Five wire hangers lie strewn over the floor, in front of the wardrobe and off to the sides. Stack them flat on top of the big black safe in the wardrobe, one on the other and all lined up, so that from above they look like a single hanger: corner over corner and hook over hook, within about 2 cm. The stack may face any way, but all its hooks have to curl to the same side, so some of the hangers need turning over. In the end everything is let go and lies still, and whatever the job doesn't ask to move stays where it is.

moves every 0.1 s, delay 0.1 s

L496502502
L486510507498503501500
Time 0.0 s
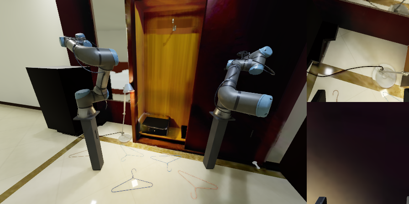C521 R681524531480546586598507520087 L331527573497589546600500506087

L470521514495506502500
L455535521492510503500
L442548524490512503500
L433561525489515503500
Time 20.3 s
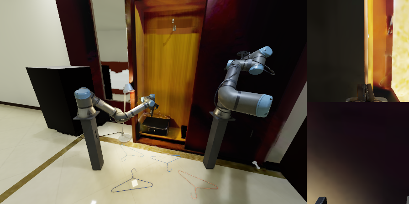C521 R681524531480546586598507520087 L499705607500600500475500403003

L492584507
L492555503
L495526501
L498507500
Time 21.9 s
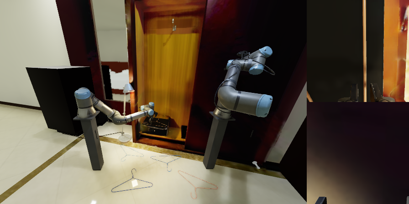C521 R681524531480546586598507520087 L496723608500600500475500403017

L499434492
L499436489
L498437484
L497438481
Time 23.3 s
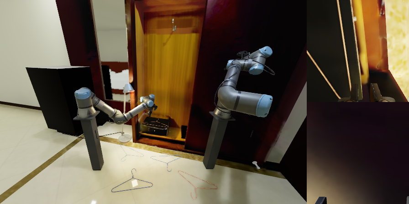C521 R681524531480546586598507520087 L488696600485599505460499408017

L460525494504529529500
L457522495502533533500
L458517497501537537500
L460510500499540540500
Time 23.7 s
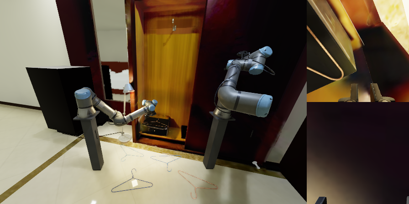C521 R681524531480546586598507520087 L473704599453585522431480431017

L466503503497543544500
L475496505495544547500
L488491507494545549500
L500488506493545551500
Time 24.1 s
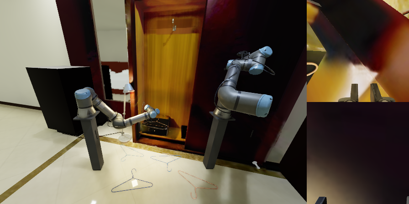C521 R681524531480546586598507520087 L463702601432553552429434474017

L513488505492544554500
L526490501492542555500
L538495497492540555500
L546501491493538555500
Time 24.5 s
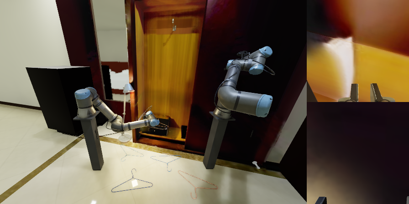C521 R681524531480546586598507520087 L472698602447516583485402509017

L551508485494536554500
L552514480496534551500
L551520475497531548500
L547524472498528544500
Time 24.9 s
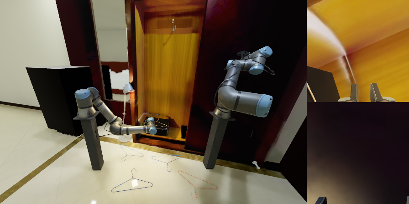C521 R681524531480546586598507520087 L491702595485498599553415506017

L542527471499525539500
L535526472500521533500
L527523476500517526500
L519518480500513519500
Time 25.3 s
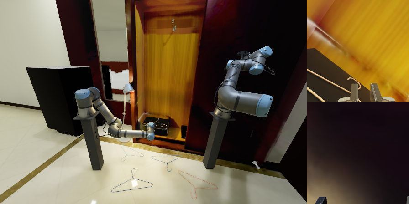C521 R681524531480546586598507520087 L505711585514499599583446488017

L511513488500508512500
L505506494501503505500
L501503499
L500500499
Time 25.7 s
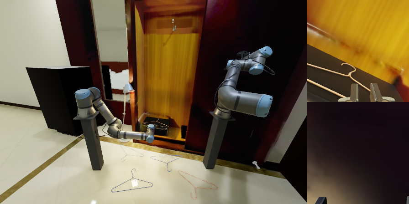C521 R681524531480546586598507520087 L508714583520500598587454482017

hold
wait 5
L500501501500501503500
L501505502500504509500
L503511504500507517500
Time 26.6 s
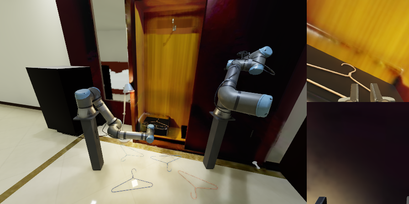C521 R681524531480546586598507520087 L508714582522501598589458480017

L504519505500511526500
L503528505500514534500
L501538503500518541500
L495548500499521546500
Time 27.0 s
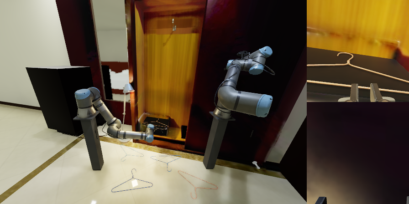C521 R681524531480546586598507520087 L509723584536512593593495465017

L487557495497524550500
L477564489494527552500
L466568482492529552500
L454569475489531551500
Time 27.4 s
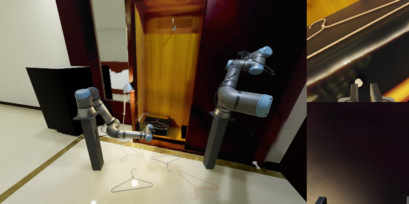C521 R681524531480546586598507520087 L502746580546546576562545436017

L444565467487532549500
L436559460483532545500
L431550454481531541500
L428539452479528536500
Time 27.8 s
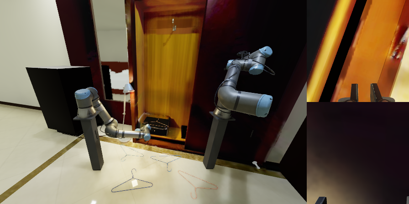C521 R681524531480546586598507520087 L480768566533582546501549413017

L430527451478526531500
L435516452478522526500
L444508456479519521500
L454502463482515516500
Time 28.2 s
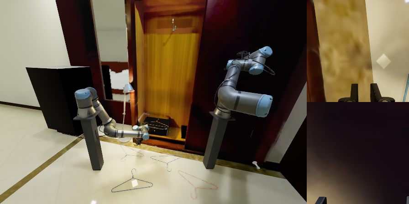C521 R681524531480546586598507520087 L456775548509599514461517409017

L466499472486511511500
L479499483491506506500
L491499493496502503500
L498500499
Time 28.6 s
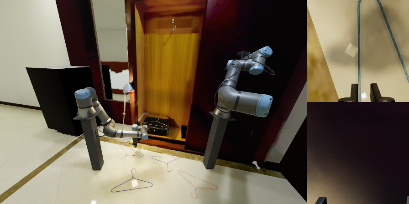C521 R681524531480546586598507520087 L447775541500600500451500413017

hold
L502499500
L502499500
hold
hold
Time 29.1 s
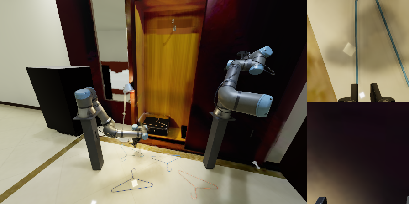C521 R681524531480546586598507520087 L446775540499600500451500413017

hold
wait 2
L501506501
L502520503
L503537505
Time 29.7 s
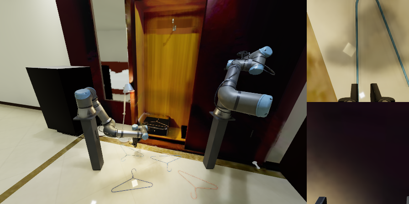C521 R681524531480546586598507520087 L447777541499600500452500413017

L501547506
L499543505
L498530503
L499514502
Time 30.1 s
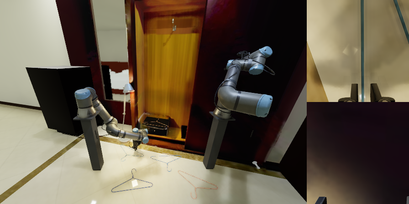C521 R681524531480546586598507520087 L447792542499600500452500413017

L500504501
hold
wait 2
L500501500500500499494
L500502500500500499494
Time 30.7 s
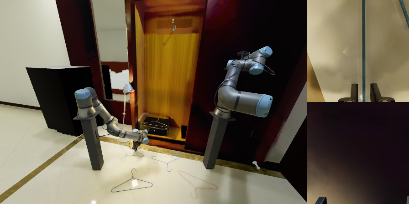C521 R681524531480546586598507520087 L447793543500600500452500413017

L499503500500500500494
L499504500
L500503500
L502502500
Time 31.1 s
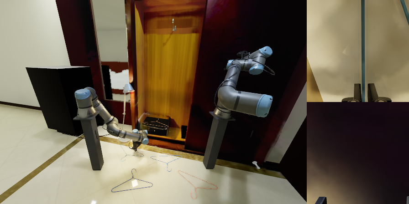C521 R681524531480546586598507520087 L447794542500600500452500413011

L501502500
L501502500
hold
hold
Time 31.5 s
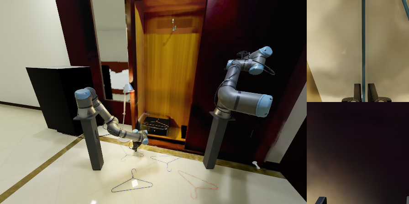C521 R681524531480546586598507520087 L446795542499600500452500413011

hold
hold
L501500500500500499489
L501500500500500499489
L500500500500500500490
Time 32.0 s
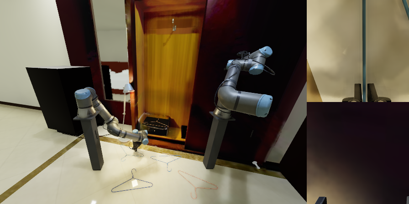C521 R681524531480546586598507520087 L447795543500600500452500413003

hold
hold
hold
hold
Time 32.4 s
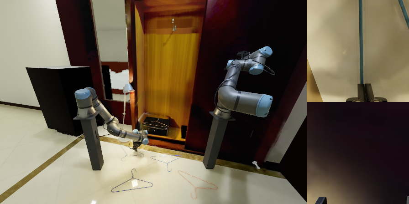C521 R681524531480546586598507520087 L447795543500600500452500413003

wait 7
L499484500
L499468500
L499449500
L499441500
L498460500
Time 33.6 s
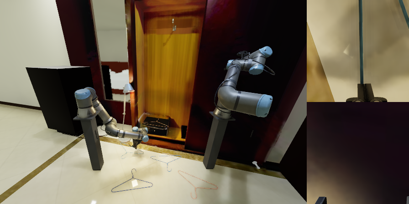C521 R681524531480546586598507520087 L447779543500600500452500413003

L498483500
hold
hold
hold
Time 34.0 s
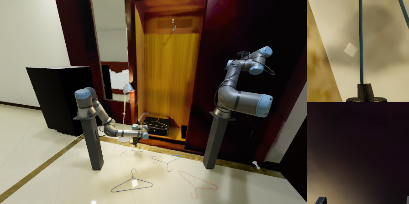C521 R681524531480546586598507520087 L447775543500600500452500413003

L510496502503500499497
L538484505511499496497
L576465504520498491497
L606445498526497486497
L614434487526496482497
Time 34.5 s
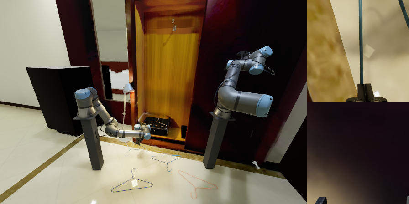C521 R681524531480546586598507520087 L468765544508598521454522414003

L601435479522495482497
L569452480514496486497
L533476488506498493497
L509494496
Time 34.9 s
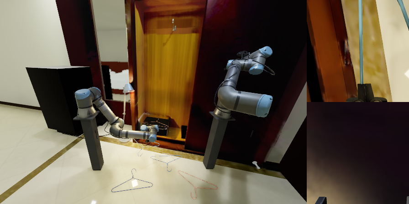C521 R681524531480546586598507520087 L496747538523588541464547419003

L502499499
L502499499
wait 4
L503498502501500499497
L511494506503500496497
L523485513506500491497
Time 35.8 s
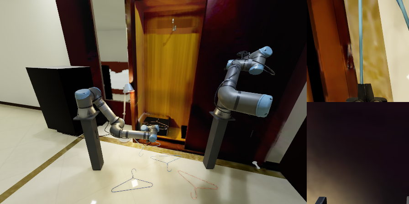C521 R681524531480546586598507520087 L498746538525587542465548420003

L535475520510499487497
L545464527513497482497
L551454533516495479497
L554442535518493475497
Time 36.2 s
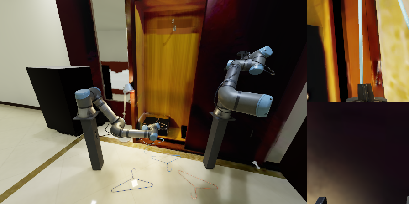C521 R681524531480546586598507520087 L513735547540573555480566427003

L553429538519490473497
L548418538519486470497
L539409538519483468497
L527404536518480466497
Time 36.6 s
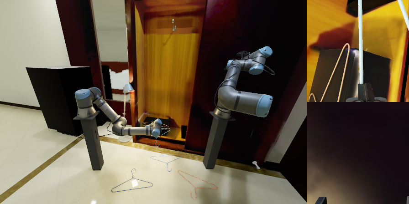C521 R681524531480546586598507520087 L531706561550540577518582446003

L514403533516477465497
L501406529512473465497
L488414523508471464497
L478425516504470464497
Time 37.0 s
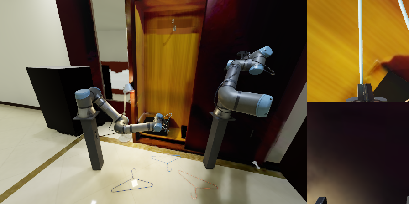C521 R681524531480546586598507520087 L533672572532505595567570474003

L471440509500469465497
L469454502496469466497
L470469495492471466497
L474482489488473468497
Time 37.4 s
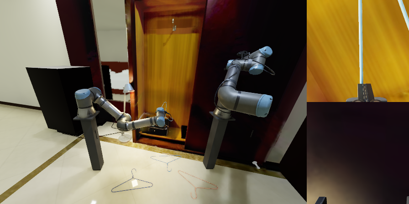C521 R681524531480546586598507520087 L522653574494502600595532505003

L482492483485476469497
L491499478483479471498
L498504475483482473498
L505506474483485476498
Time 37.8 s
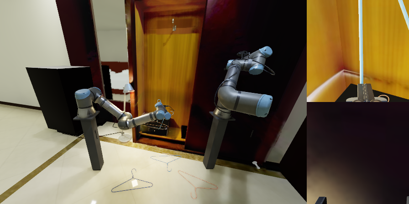C521 R681524531480546586598507520087 L518652567472528592595499530003

L510505474483488479498
L513505475485491482498
L513503479487494485498
L512502484491496489498
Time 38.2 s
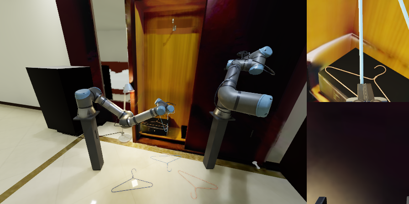C521 R681524531480546586598507520087 L522654558470552580588483544003

L508500490494498493498
L503500496498499498498
hold
hold
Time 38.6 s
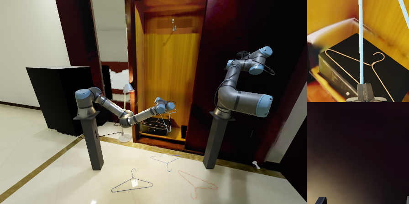C521 R681524531480546586598507520087 L524654555472558577586480546003

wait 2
L498505504498498499498
L491521516494493497498
L481543533488486494498
L471564549482480491498
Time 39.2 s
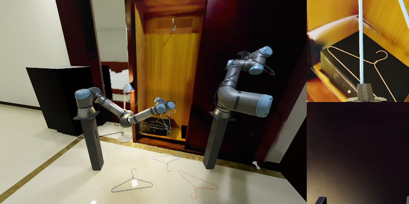C521 R681524531480546586598507520087 L521660560469564570582480554003

L465578557477476487498
L464585562475474483498
L465586564474474480498
L467580564475475477498
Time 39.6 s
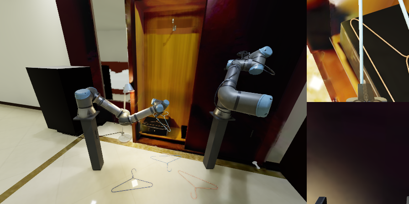C521 R681524531480546586598507520087 L509689582467587537556487581003

L470569561477478476498
L473558556480481477498
L476545548484485479498
L480532538489489483498
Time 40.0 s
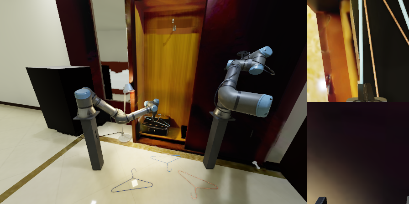C521 R681524531480546586598507520087 L500711603490599506531497595003

L487519524494493489498
L493509511497497496498
L497505502
L498503499
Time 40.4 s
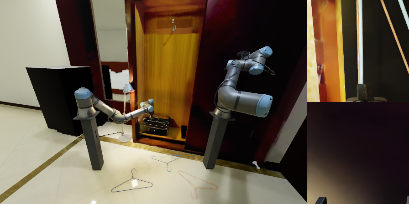C521 R681524531480546586598507520087 L497715609499600500525500597003

hold
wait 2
L500514501
L499541501
L498553500501499500498
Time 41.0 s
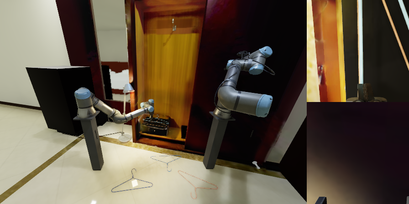C521 R681524531480546586598507520087 L497720609500600500525500597002

L497537499
L498512500
L499502499
hold
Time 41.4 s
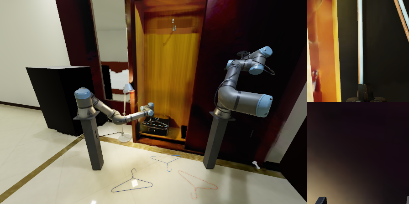C521 R681524531480546586598507520087 L496729609499600501524499597002

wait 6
L500500500500500500515
L500500500500500500515
L500500500500500500515
hold
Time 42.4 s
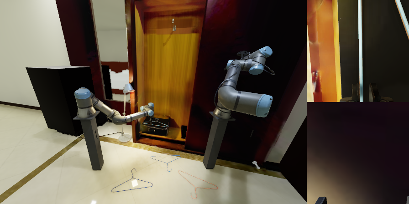C521 R681524531480546586598507520087 L496729609499600501524499597017

L500492500
L500485500
L500464498
L500448497
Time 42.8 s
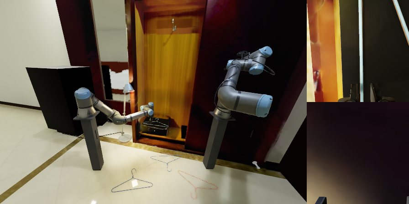C521 R681524531480546586598507520087 L496726609499600501524499597017

L500435493
L499436490
L498436485
L497437482
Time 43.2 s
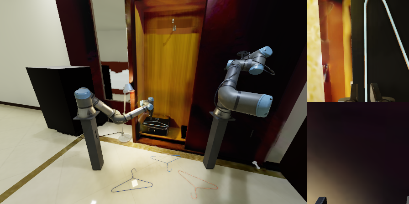C521 R681524531480546586598507520087 L495702605499600501524499597017

L499459488
L500482495
L502498501
L501498501
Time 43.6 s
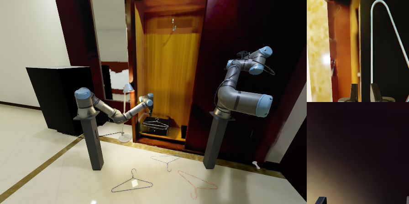C521 R681524531480546586598507520087 L494692601499600501524499597017

L501498501
L501498501
L501498501
L501499501
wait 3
R498494496502500498500
R492479485506499492500
R482457467512499482500
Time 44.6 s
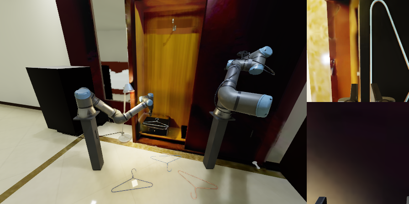C521 R680521529481545587598503520087 L494692601499600501524499597017

R468439446518499473500
R451431425522500465500
R432433405525500458500
R415446388526503453500
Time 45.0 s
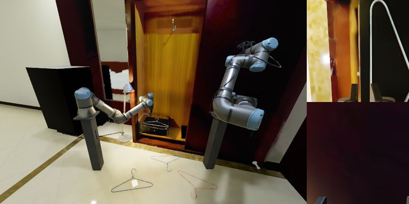C521 R664498504495526597590459516087 L494692601499600501524499597017

R441471425517503469500
R432487420517504468500
R417503408518506463500
R426504418516506467500
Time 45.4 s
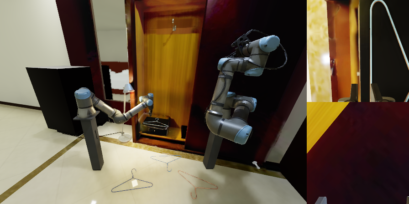C521 R636490470506500600561421496087 L494692602499600501524499597017

R428522425514507469500
R422538424515509467500
R430535433514507471500
R441542447512508475500
